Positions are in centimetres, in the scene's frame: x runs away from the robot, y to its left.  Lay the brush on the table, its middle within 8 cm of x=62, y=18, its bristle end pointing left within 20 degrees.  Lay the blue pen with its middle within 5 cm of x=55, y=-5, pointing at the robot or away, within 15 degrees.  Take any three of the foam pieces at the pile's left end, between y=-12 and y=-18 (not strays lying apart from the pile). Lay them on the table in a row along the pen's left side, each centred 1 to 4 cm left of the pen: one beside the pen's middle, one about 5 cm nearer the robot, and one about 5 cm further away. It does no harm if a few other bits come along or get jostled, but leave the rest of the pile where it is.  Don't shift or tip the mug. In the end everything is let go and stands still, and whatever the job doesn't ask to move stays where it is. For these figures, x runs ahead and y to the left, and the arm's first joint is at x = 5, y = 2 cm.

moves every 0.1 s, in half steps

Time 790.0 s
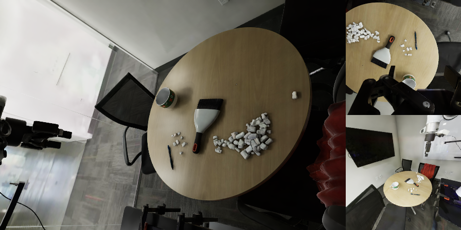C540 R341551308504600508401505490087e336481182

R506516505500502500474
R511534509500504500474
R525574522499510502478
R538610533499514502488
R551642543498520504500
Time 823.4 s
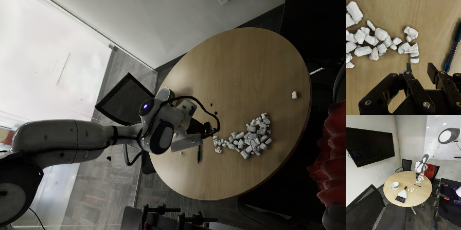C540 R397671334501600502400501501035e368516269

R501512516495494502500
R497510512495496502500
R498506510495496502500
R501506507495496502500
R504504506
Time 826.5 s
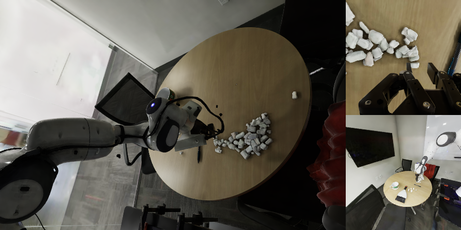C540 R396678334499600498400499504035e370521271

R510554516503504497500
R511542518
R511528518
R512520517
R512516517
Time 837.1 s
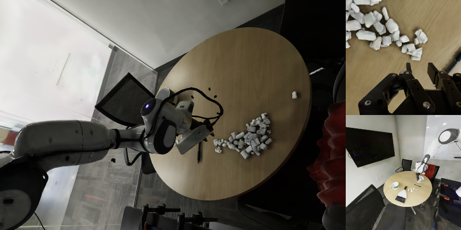C540 R397672332501600500407501464035e372516267

R497502501
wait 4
R502516501
R502530501
R502548501
R505564504
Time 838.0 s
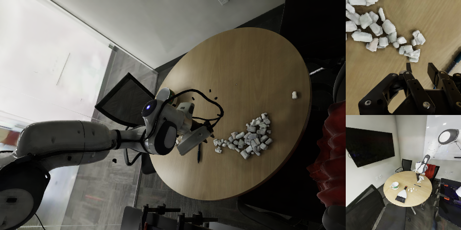C540 R396674331500600499407499464035e372518268

R507568510
R510566516
R513554519
R516540518
R516528518
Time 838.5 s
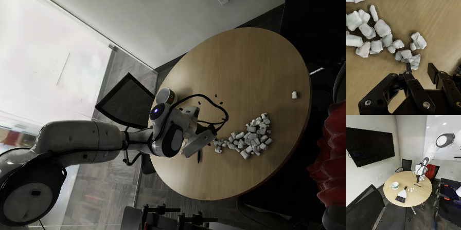C540 R395682331499600498407498464035e374523270

R517520516
R515516516
R516516514
R514516513
R513516510
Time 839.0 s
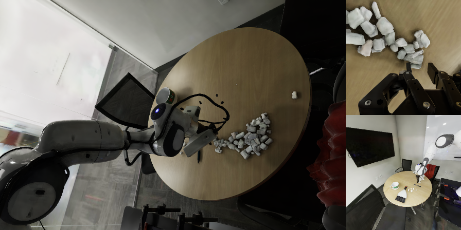C540 R396683332499600499406499465035e374525271

R510512507
R506506505
R501500503501498498464
R499496502500498500464
R498496499500498500468
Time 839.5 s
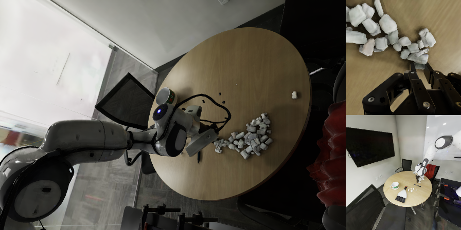C540 R397685333500600500407500464021e374526272

R501496498500500500478
R498486499500500500480
R498476504500500500480
R489458506500500500480
R479440508
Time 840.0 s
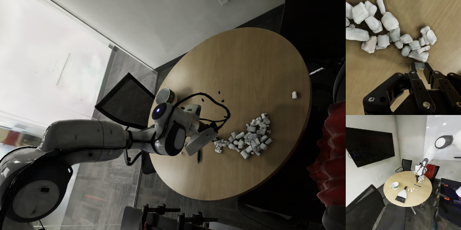C540 R397683335501600501407501464020e374525272

R468434503
R459436494
R464452483494500504490
R471466476494502504490
R479478475494502504490
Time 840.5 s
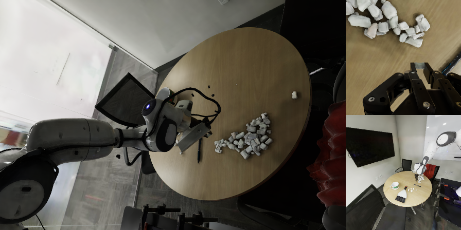C540 R394676338502600503407503463020e370520270

R483484475494502504490
R485486475494502504490
R486486478494502504490
R488486483494502504490
R492488490
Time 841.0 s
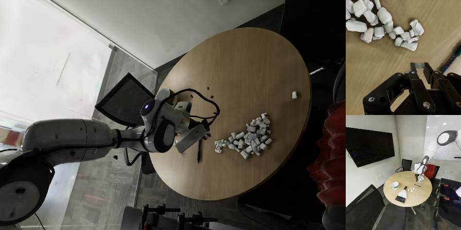C540 R392675335501600500407501464020e370519270

R495492496
R499498497
R500502500
R502504501
R501504503
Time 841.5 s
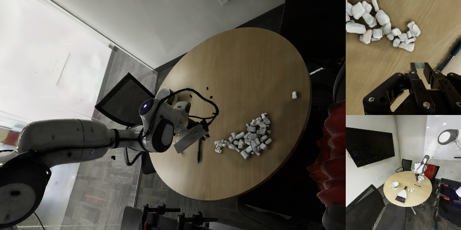C540 R392674334500600499407500464020e370518269

R501504503
R501504503
R501504503
R501504503
R501504503
R501504503
R501504503
R501504503
R501504503
R500504504
R500502504
R500502504
R502500505
R502500505
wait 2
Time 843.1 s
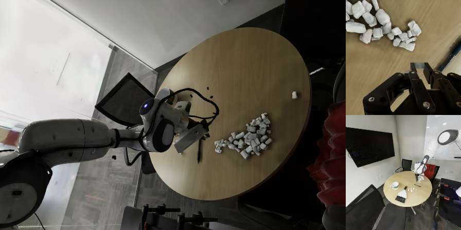C540 R392674335500600499407500464020e370518269

hold
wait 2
R490500498500490500490
R482500496500482500490
R458500490500460500490
R441500484501440498490
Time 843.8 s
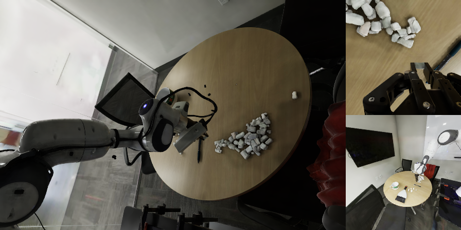C540 R389674335499600499412499453020e370518269

R420498477501420498490
R411496472503408499490
R410494472503406499490
R414490471503408497490
R431502473503424497490
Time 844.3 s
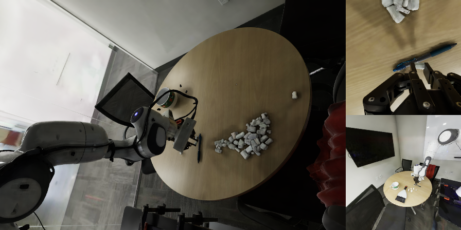C540 R373677333499600498450498414020e368518270

R445516477505438498490
R464528481505460498490
R480540486505474498490
R492536490505486498490
R501530494503492497490
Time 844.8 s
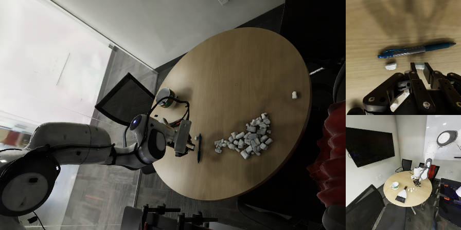C540 R366682329498600498469498405020e367521272

R504518500503494497490
R508508506504496495490
R507502508504496495490
R506500505504496495490
R505500503504496495490
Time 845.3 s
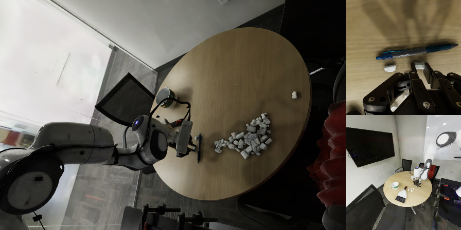C540 R366684330498600498470498405020e367522273

R505500503504496495490
R504500502503498497518
R501500498503500499518
R499500497503502499518
R499498497500502500510
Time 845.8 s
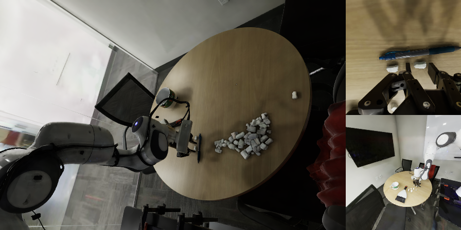C540 R367684330500600500472500404037e367522273

R498498495
R498498495
R498498495
R497496497
R499496497
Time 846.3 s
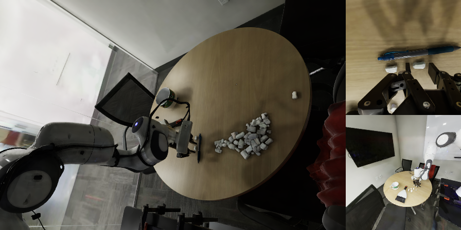C540 R367684330500600500471500404038e367522273

R498496499
R498496499
R498496499
R498496499
R498496499
R498496499
R500496500
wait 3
R502498496
hold
hold
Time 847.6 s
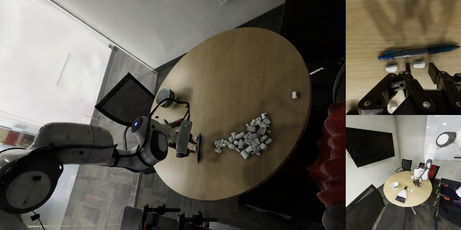C540 R367684330500600500471500404038e367522273

hold
hold
hold
R500486500
R500472500
R504450500
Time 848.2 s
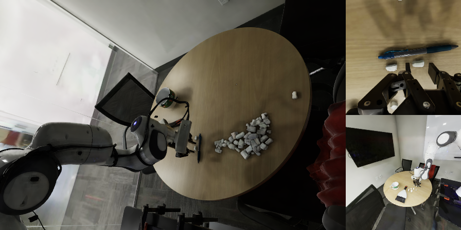C540 R367682330500600499471499404038e367520272

R512432499
R544436496500496500500
R573450494500492500500
R605470491502490501500
R622490492502490501500
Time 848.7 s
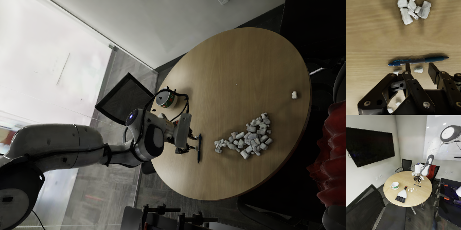C540 R378672329501600499473500404038e372514265

R613502495501490503492
R598506503501490503492
R561508515501492503495
R530512520501492503500
R507516523501494503500
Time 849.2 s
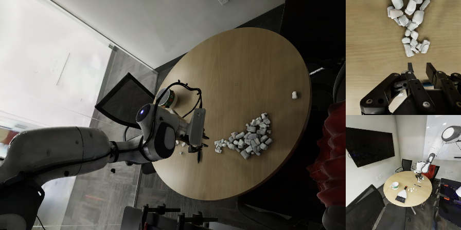C540 R394670327501600499477499403030e379514260

R499520522
R497520521
R502520519
R502518519
R503518517
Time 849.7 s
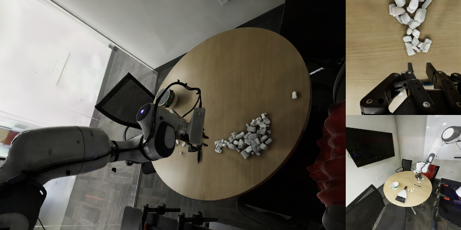C540 R394670328500600499478499402030e380514260

R501516516
R501514512
R501508507
R500502504
hold
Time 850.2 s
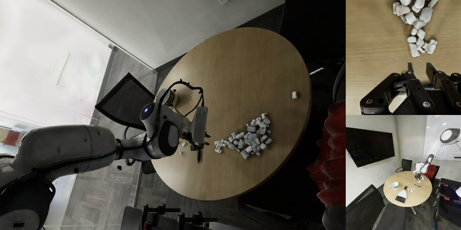C540 R394673329499600500479500402030e381517262

R498496499
R499496497
R499496497
R499496497
R500496496
R500496496
R500496496
R500496496
R500496496
R500496496
R500496496
R500496496
R500498496
R500498496
